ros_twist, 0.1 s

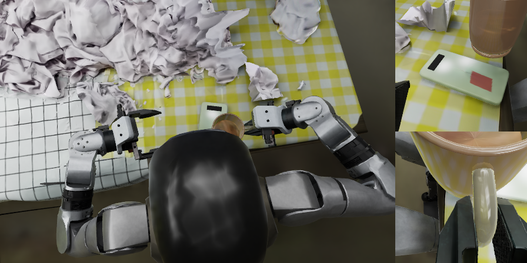R 154 -133 111, 5 74 -68, 100 -9 -2, 10. L 184 72 148, 10 -94 -32, -99 -11 1, 82. Camera 47 11 755, 19 -4 -98, -18 -98 0

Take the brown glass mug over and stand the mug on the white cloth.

right_twist: {linear: {x: 0.021, y: 0.056, z: 0.003}, angular: {x: 0.00, y: 0.01, z: 0.13}}
right_gripper: {position: 0.000}
left_twist: {linear: {x: 0.004, y: -0.030, z: -0.003}, angular: {x: -0.04, y: -0.03, z: -0.16}}
left_gripper: {position: 0.082}
